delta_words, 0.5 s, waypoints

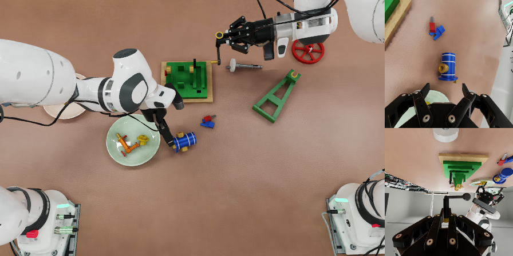R 85 832 609, -97 25 -1, 3 5 -100, 17. L -104 976 301, 26 87 -43, 39 -50 -77, 88. Camera 1039, -2 94 33, 100 2 0

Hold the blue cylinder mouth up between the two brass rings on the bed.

R left 4 down 3 away 7 tipaway 1 cw 1 tipleft 1 close 17 L right 6 up 8 away 2 tipaway 1 tipright 3 close 1
